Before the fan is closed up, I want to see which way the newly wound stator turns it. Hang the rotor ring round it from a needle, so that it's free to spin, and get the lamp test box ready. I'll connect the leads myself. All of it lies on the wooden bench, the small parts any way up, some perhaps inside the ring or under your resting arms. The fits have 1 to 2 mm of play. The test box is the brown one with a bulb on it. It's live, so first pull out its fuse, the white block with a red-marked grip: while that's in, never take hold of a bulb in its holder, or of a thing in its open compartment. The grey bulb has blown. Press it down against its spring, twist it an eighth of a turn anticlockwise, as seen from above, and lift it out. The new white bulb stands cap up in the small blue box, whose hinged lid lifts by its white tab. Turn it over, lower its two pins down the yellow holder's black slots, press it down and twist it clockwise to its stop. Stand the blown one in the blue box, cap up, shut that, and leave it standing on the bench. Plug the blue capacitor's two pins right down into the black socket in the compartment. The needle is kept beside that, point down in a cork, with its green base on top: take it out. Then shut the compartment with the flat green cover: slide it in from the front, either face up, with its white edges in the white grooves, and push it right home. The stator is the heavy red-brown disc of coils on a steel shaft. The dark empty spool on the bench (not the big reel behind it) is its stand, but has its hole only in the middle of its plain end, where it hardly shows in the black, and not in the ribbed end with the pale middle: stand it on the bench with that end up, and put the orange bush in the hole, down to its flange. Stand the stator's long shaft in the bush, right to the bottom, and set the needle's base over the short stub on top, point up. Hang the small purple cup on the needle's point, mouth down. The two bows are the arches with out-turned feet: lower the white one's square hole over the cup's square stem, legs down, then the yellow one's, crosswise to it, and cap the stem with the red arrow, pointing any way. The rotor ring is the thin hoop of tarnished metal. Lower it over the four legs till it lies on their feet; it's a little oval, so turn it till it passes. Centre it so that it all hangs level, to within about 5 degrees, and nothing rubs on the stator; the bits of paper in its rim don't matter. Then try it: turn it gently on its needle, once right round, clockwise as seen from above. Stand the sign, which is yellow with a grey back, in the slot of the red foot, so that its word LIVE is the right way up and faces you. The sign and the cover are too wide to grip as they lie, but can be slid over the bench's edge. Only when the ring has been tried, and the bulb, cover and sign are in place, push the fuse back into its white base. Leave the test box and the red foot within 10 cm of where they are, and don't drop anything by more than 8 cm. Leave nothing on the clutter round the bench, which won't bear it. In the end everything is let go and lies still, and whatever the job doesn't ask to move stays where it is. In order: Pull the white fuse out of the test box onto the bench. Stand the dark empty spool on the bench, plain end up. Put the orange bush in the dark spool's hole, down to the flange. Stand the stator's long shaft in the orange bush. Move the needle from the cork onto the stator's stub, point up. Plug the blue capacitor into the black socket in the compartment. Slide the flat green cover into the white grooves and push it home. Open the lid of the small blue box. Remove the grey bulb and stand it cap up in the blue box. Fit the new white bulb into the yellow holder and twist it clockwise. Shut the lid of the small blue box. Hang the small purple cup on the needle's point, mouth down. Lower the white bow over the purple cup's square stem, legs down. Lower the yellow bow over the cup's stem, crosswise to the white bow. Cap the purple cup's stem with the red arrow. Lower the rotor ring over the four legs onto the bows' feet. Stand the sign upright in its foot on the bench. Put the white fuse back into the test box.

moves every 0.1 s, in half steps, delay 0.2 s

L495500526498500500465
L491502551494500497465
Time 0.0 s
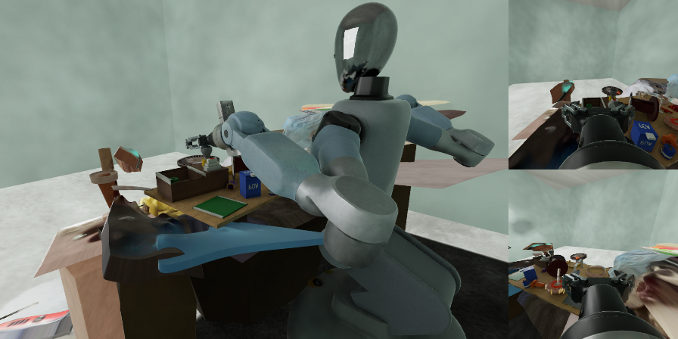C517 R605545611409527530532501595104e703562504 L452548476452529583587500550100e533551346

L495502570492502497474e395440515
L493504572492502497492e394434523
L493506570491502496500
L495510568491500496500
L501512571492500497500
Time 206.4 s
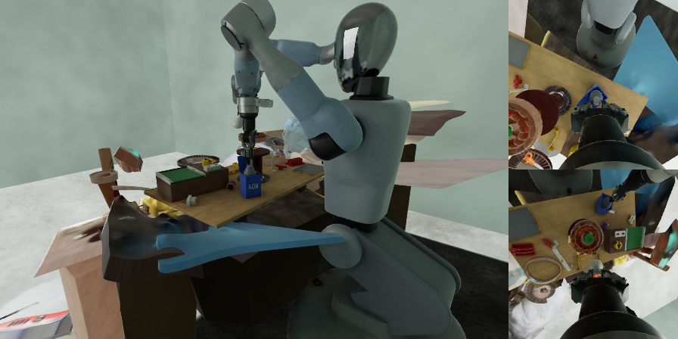C517 R479535579469595507419477446022e598474569 L494573515498600496469496405022e494467428

L500516498
L500516500
L500516500e502498509
L500514498
L498514498
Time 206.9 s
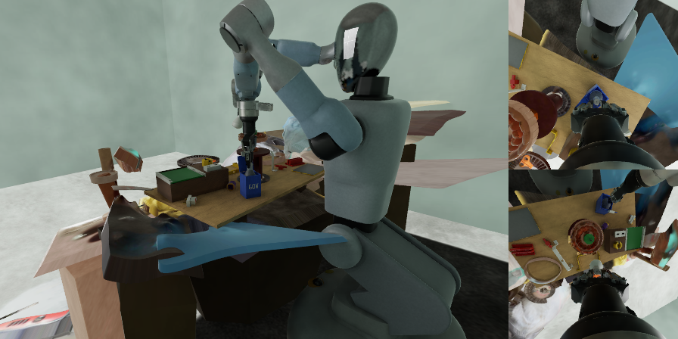C517 R479535579469595507419477446022e598474569 L494577515498600496469496405022e494467429

L498514500
L500514498
L500516498
L500516500
L500516498
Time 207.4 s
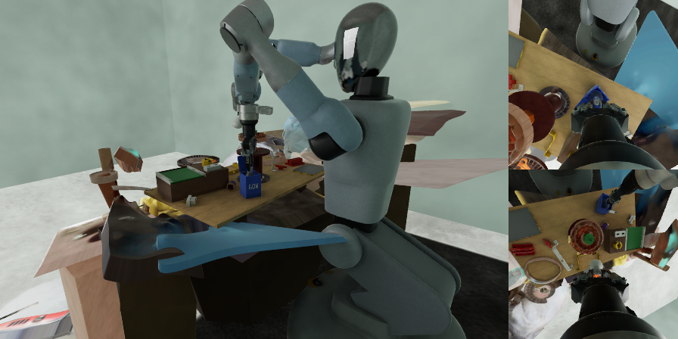C517 R479535579469595507419477446022e598474569 L494579515498600496469496405022e493467431

L500514498
L500516500
L500516500
L500516498
L500516498
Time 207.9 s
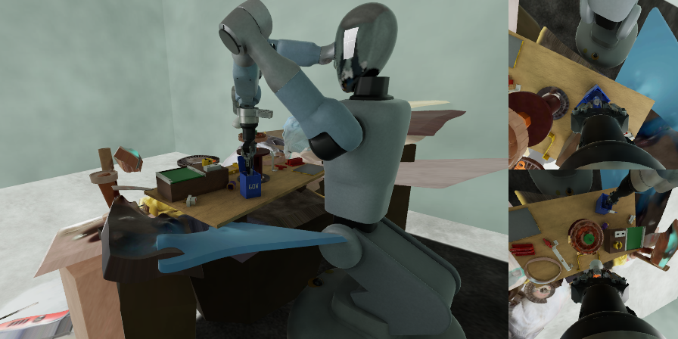C517 R479535579469595507419477446022e598474569 L494583515498600496469496405022e492468432

L500514498
L500516498e487512504
L500516500e485514503
L502514500
L502512500
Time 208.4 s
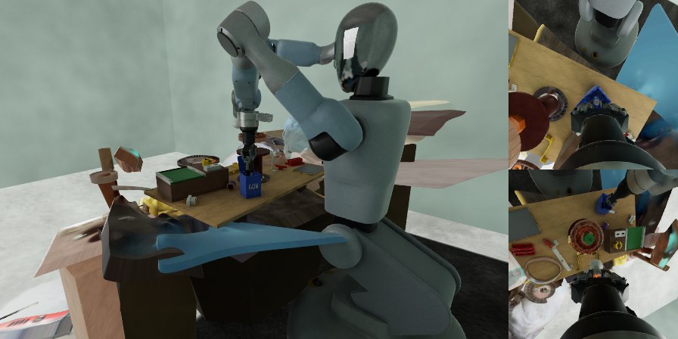C517 R479535579469595507419477446022e598474569 L494586515498600496469495405022e491470433

L502512500
L500508500
L500504500
hold
hold
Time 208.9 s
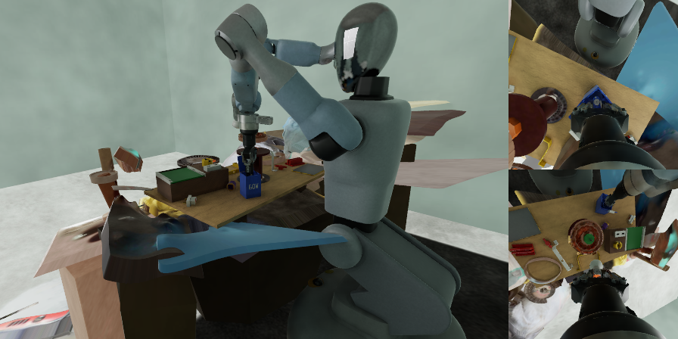C517 R479535579469595507419477446022e598474569 L494587515498600496469495405022e490471433

L500502500500500500514
L500502500500500500510
L498502500500500500508
hold
hold
hold
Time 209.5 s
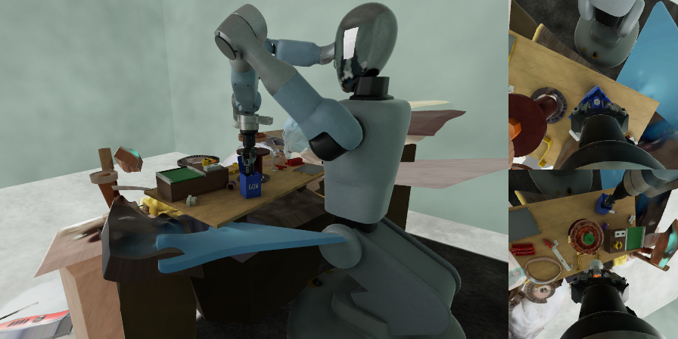C517 R479535579469595507419477446022e600474570 L494588515498600496469495405031e490470433

hold
R508492503495500505490 L500482500
R515486509488502512490 L500464500
R527478517478506518490 L501440506
R533476518474506522490 L504428509
R534478516476506520490 L518430524511496494540e502498468
R532480512477504516490 L530436536516494489540e494506464
R526484505481504513490e547540531 L531450532514494488529
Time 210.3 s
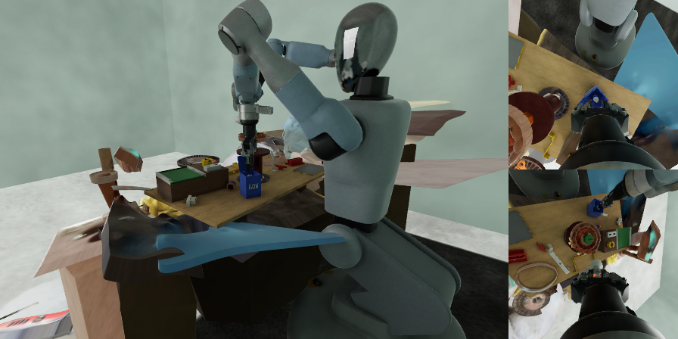C517 R485529584455589492422456456022e612479577 L496575516500600497470498405042e492468429

R524486511483506513490e547546531 L532452536516494489510
R528490505481504513490 L533450541519494487500
R527488507479504512490 L532448545521494488500
R529488509479506514490 L527450550521496486500
R533490510479506514490 L522452555523496484500
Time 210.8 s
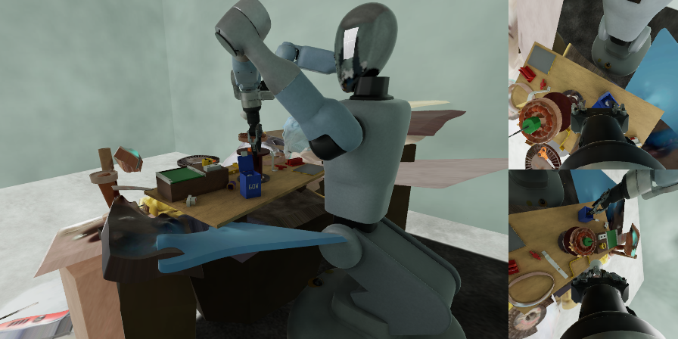C517 R492524586444580479426440468022e626488583 L504563525512598513477515404071e491470423

R531492510481506513490e547550519 L517460552521496486500e476526489
R527492507483506513490e543552518 L507462550517498485500e472530497
R529492505481506513490 L497460558519498483500
R529492507481506513490 L491458561521498486500
R529492509481506513490 L490454555519496485500
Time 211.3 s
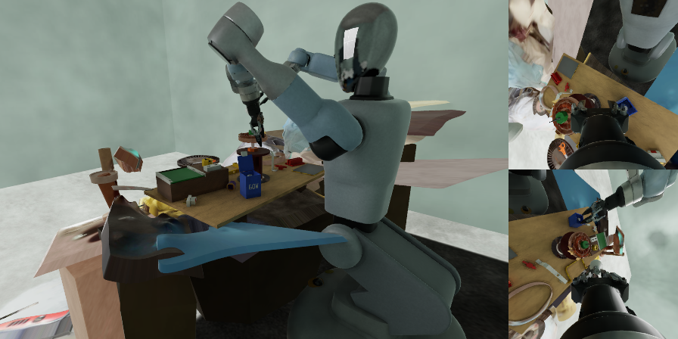C517 R500520590433568470434427484022e639498586 L506552538524592531483535408071e487475421

R529492507481508513490 L490448553517494485500
R529492509481508513490 L488444553517492485500
R527490507483508515490e545548500 L492442553517492485500e480524509
R527490509483508515490e543550498 L497440550517494487500e478526508
R527488507483506515490 L499440549517494485500
